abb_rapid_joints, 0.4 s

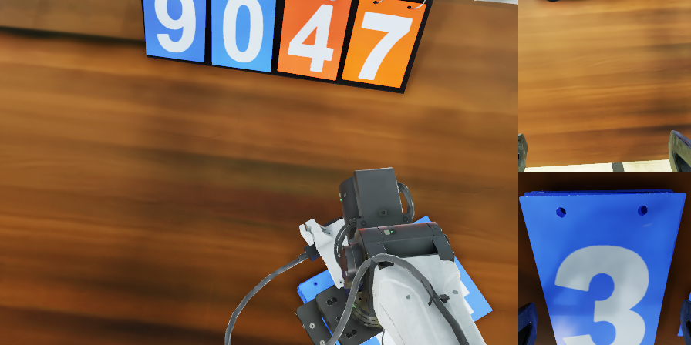R joints 16 98 59 -52 0 -23, 271 -153 43, -1 -1 -100, 64 -77 0, 98. L joints 14 77 99 -83 6 11, 276 283 323, 49 2 -87, 2 -100 -1, 98. Camera 96 -60 861, 37 6 -93, 18 -98 1
T_ROB_R: MoveAbsJ [16.2,97.8,59.2,-52.0,0.3,-23.4], vmax, fine, tool0;
T_ROB_R: g_MoveTo 97.5;
T_ROB_L: MoveAbsJ [13.8,77.0,98.9,-83.3,5.5,11.5], vmax, fine, tool0;
T_ROB_L: g_MoveTo 98.2;

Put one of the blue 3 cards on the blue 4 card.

T_ROB_R: MoveAbsJ [17.0,98.3,58.3,-50.6,0.2,-22.2], vmax, fine, tool0;
T_ROB_R: g_MoveTo 98.2;
